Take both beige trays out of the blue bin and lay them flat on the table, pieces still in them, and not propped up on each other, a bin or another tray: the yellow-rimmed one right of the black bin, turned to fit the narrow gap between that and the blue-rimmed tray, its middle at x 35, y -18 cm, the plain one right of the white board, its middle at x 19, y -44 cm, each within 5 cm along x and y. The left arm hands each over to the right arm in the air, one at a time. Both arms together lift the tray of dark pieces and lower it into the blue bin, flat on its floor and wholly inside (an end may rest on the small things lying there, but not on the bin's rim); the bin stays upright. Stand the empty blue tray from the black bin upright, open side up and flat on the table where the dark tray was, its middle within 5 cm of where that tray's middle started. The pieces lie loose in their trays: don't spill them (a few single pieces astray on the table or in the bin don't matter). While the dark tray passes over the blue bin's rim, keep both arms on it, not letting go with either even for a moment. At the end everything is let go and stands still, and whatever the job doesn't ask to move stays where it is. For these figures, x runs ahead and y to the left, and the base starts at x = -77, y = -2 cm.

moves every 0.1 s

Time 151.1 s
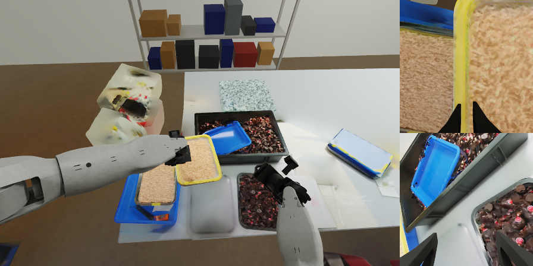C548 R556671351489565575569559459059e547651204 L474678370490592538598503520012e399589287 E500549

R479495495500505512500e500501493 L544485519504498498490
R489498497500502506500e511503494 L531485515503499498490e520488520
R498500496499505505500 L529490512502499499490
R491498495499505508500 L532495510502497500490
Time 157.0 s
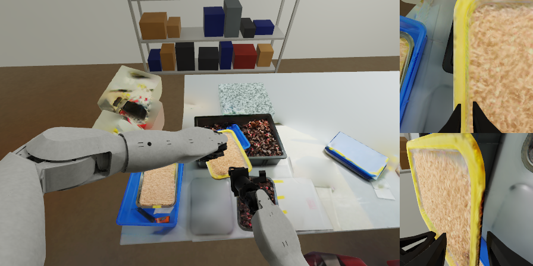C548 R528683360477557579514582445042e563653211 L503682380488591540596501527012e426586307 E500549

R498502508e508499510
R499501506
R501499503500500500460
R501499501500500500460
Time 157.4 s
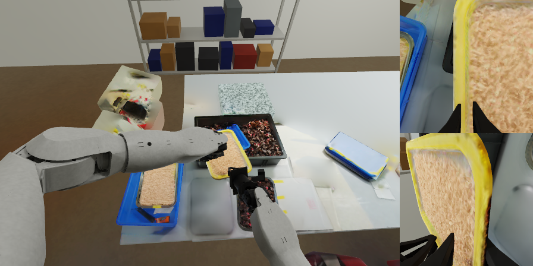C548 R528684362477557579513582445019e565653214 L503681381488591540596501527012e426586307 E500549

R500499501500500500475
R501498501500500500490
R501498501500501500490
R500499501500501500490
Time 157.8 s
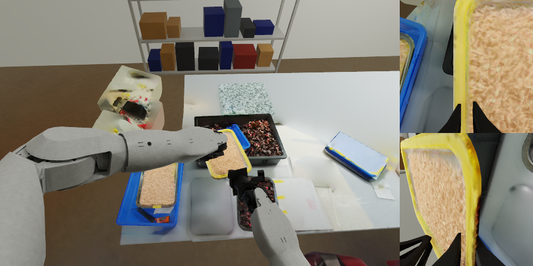C548 R528685362477557579513582444011e565653214 L503681381488591540596501527012e426586307 E500549

hold
R501498501
R501497501
R500498501
hold
R500498500
R501498500
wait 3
R500498500
hold
L500499500500500500534
L500499499500500500534
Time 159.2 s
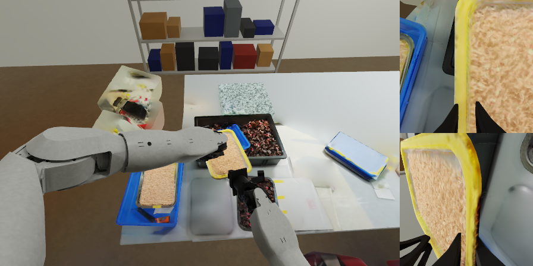C548 R528686362477558579513582444011e565653214 L503681381488591540596501527017e426586307 E500549

R499498500 L500499500500500500527
R498494501 L500499500500500500507
R499493502
R499494502
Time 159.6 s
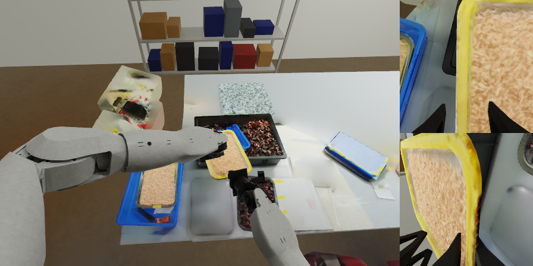C548 R528686362478558578513581443011e565653214 L503681381488591540596501527043e426586307 E500549

R499496501
R500497501 L499498500500500500485
R500498501 L499498500500500500485
R500498500 L500490500500500500493
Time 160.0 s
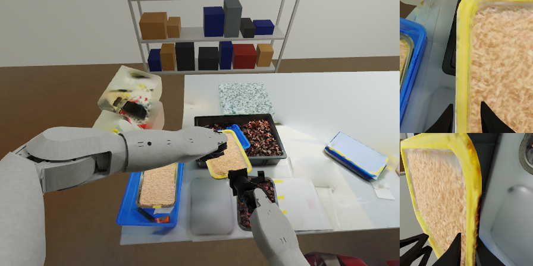C548 R528686362478558579513582444011e565652214 L503681381488591540596500527028e426585307 E500549

R500498500 L501482500
R505498502 L494477499
R511498502e509481503 L487474498500500501500
R524496505500501500490e513489504 L474483494500502501500e475484492
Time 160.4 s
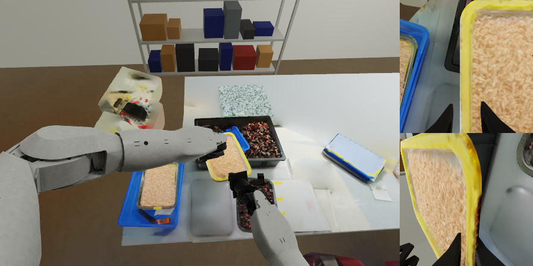C548 R533689357478558578512581443011e569651208 L507677374490591541597500526028e428583302 E500549

R535496509501502499490 L464494491
R541499510 L461503491500502501500
R538501509500502499490 L465509488e469516477
R534500509 L473507489499502501500e473522475
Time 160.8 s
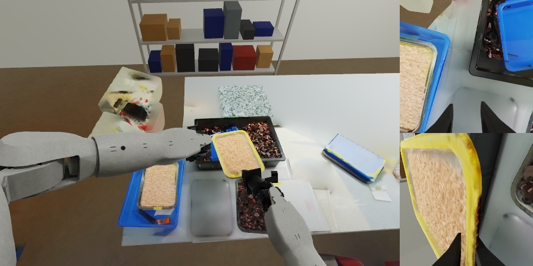C548 R549689361481558579512582443011e576651210 L494675373491590543597499523028e415583296 E500549

R534500509500502500490 L474509486499502500500e474521474
R535499509500502500490e507498506 L470511484498502501500
R536499509e506498506 L469511485498502501500
R536500509500503500490 L471507489e477513475
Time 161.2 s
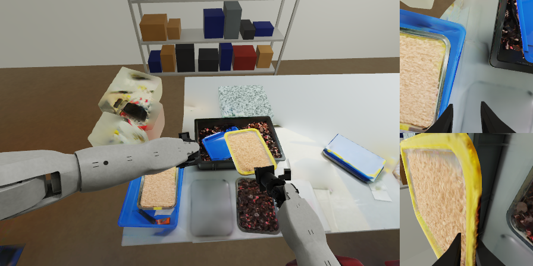C548 R563689364483558580510581443011e580650212 L484679368492591541598500520028e407588288 E500549

R535501509 L473503491500502500500e478516473
R534500509500502500490 L473503491500502500500e478512475
R537499509 L468515481498502501500
R538499509500502500490 L470513482498502501500
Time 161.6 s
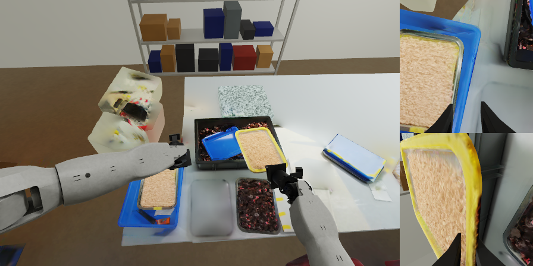C548 R576690367485558580509581442011e584650215 L475680365493590542599500517028e399592280 E500549

R537499509500502500490 L474505489
R537499510500503500490 L474504491500502500500e482501481
R537499510 L474502492500503500500e482501480
R537498510501502500490 L472504490
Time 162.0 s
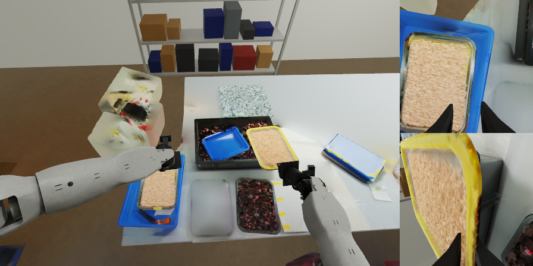C548 R590690370487559580507581442011e589649219 L466679364495590544599499514028e392591273 E500549

R538498510e507496511 L471510484498502501500
R539498509500503500490e506496512 L473508486499503501500
R536499509 L473504490
R534499509500502500490 L473504490500502501500
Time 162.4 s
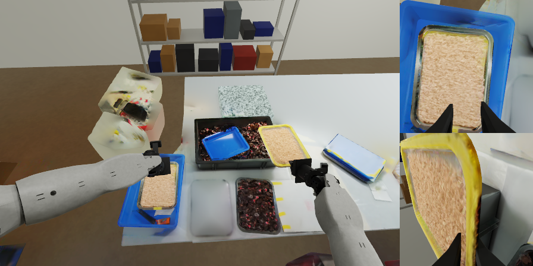C548 R604691373489559580506581441011e593647223 L456682359496590544599499511028e386589267 E500549

R537499510 L473505488499503501500e485498480
R540498510501503500490 L473506487e486500479
R541496510501503499490 L472508486499502500500
R538496510 L474507487
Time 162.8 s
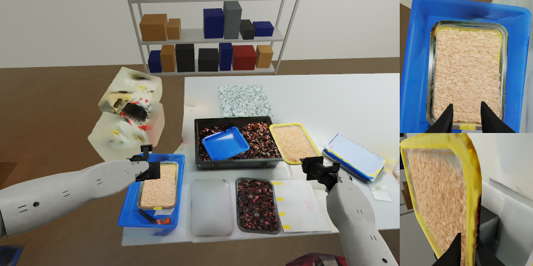C548 R617691376493559581505581442011e598646227 L448684356498590543600499508028e382589261 E500549

R533498509500502500490e508493515 L474504489499502501500
R524497506e503495511 L483503492
R518497505 L485503492
R515498505 L485503492500502500500
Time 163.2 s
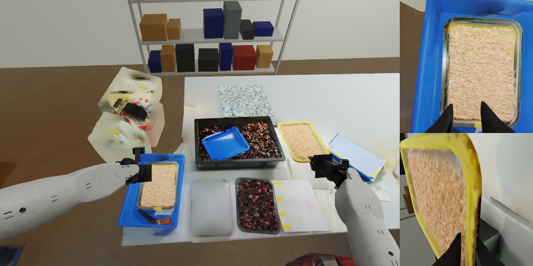C548 R628691379494559581504581442011e600644231 L440685354497590543600500506028e378587257 E500549

R517500504500501501490 L484504491e493499486
R517497504 L482504492e494500487
R515495504 L486505491
R510496503 L492503493499501501500
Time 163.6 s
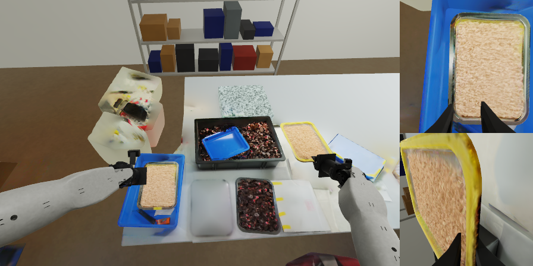C548 R632692380494559580504581441011e602643234 L436686352499590543600499505028e376587253 E500549

R509497503 L492501496
R509498502501501501490 L493502495
R511498502 L491502494499501500500
R511496503 L490502494
